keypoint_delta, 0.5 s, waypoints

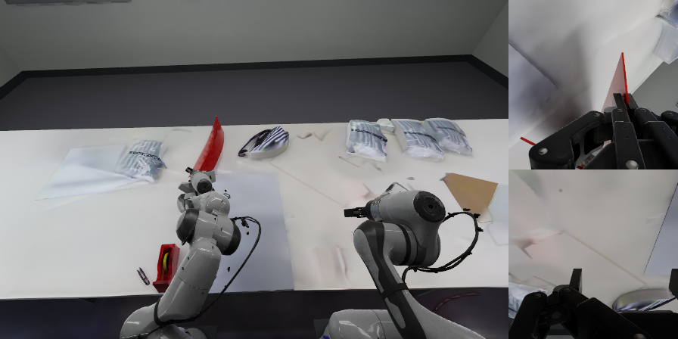R 375 741 418, -2 89 46, -100 0 -4, 89. L -376 1028 862, -39 56 73, -70 -69 15, 7. Camera 1131, -1 76 65, 100 2 0

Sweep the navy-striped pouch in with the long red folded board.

L506532503500503496490495497
